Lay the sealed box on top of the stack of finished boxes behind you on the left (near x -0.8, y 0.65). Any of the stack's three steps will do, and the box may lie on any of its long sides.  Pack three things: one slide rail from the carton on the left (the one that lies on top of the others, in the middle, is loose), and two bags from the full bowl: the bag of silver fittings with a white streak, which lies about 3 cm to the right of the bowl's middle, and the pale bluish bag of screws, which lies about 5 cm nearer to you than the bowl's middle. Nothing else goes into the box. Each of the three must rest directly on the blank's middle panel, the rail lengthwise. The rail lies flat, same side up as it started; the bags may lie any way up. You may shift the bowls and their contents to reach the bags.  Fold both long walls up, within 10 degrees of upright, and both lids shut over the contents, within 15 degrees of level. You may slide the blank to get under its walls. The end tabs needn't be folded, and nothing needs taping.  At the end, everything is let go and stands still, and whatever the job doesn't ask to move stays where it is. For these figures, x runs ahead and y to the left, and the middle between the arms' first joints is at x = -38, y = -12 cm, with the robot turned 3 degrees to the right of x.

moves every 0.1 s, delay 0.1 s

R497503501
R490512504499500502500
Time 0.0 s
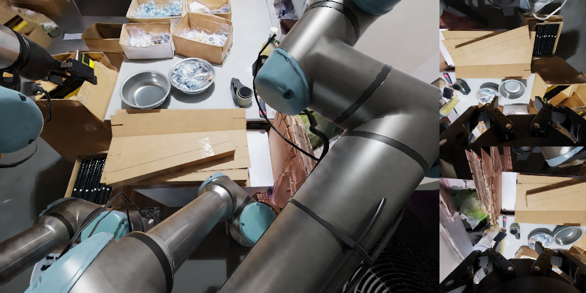C564 R541590352499587549400502493087 L407593347500588547400501498088

R478526508497500504500
R463543512496499507500
R445561514493499510500
R427578511491499511500
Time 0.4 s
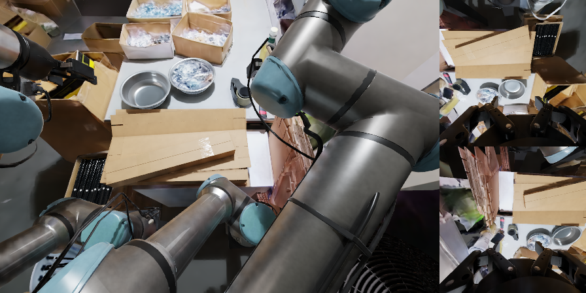C564 R535596354495588547400498493087 L407593347500588547400501498088

R410593505489499512500
R425576501491499509500
R415584490490499509500
R406592477488499508500
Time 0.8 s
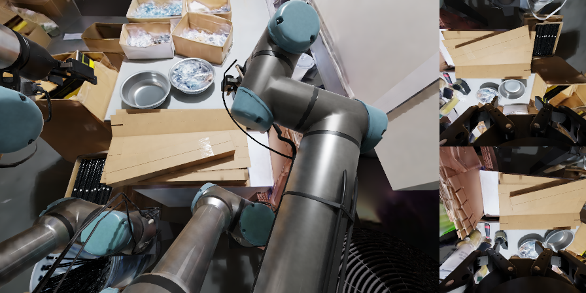C564 R516616356486591540401489492087 L407593347500588547400501498088

R424574478490500506500
R414584463488500506500
R410590448488500505500
R428573454490500504500
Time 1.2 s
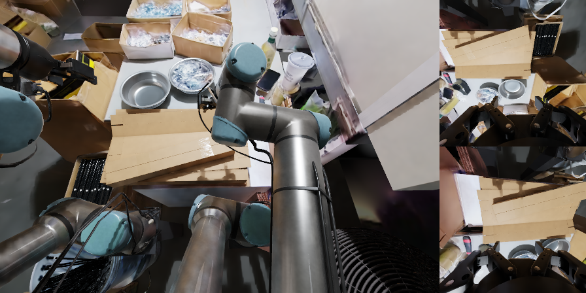C564 R496636350481593531402482493087 L407593347500588547400501498088

R425579439489500503500
R429581427489500502500
R445564439491500501500
R448566429491500500500
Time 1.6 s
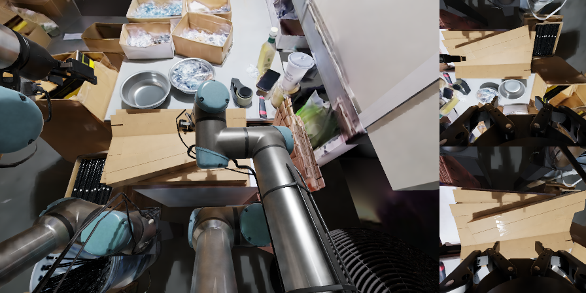C564 R477655335478595523402479495087 L407593347500588547400501498088

R456563425491500500500
R462561423492501499500
R470554428493501499500
R479542443495501499500
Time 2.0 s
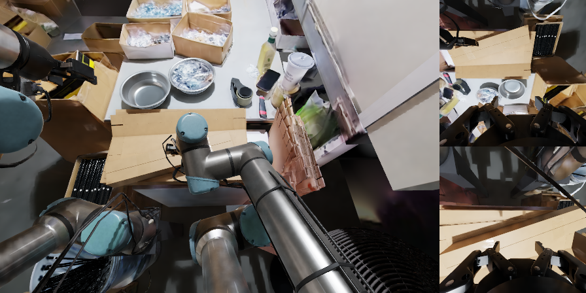C564 R467669318478596516402479497087 L407593347500588547400501498088

R487527462496500499500
R493516477
R497509488
R499504494
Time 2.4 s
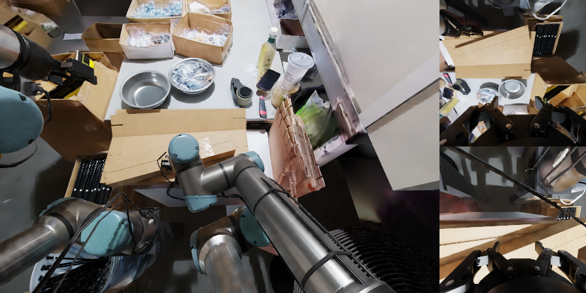C564 R463675309479597514402479498087 L407593347500588547400501498088

R500502497
R500501498
hold
hold
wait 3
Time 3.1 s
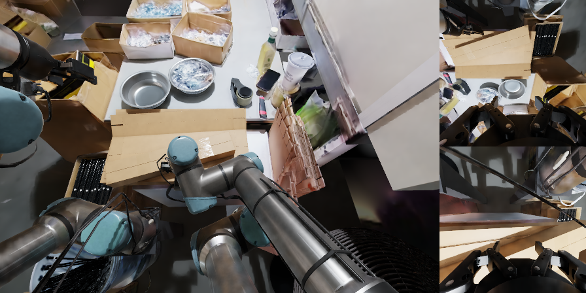C564 R463676308479597513402479498087 L407593347500588547400501498088

R499503502501500501460
R499506504501500502460
R498510506502500503460
R497514508502501504490
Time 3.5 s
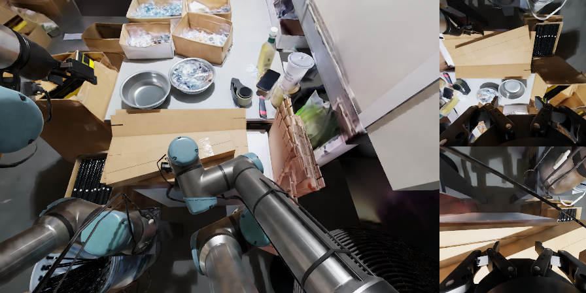C564 R463677309478597513402479497079 L407593347500588547400501498088

R497517510502501504460
R497518510502501505460
R497516514502501505460
R497512518502501505460
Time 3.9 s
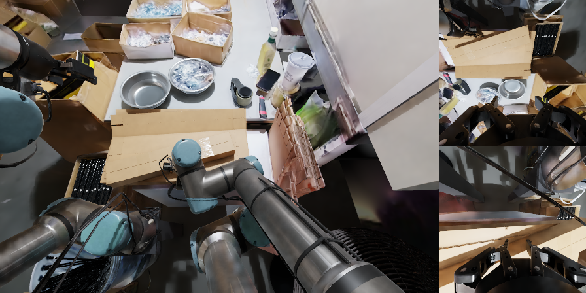C564 R462681311475596515403475498043 L407593347500588547400501498088

R498509521503501505460
R498507523503500505467
R498506524503500505481
R499504523502500504491
